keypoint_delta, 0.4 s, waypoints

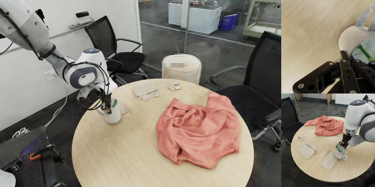R -221 615 650, 0 100 0, 1 0 100, 6. Camera 722, -5 62 79, 100 9 0

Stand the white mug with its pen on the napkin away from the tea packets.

R498467500500501506500501495
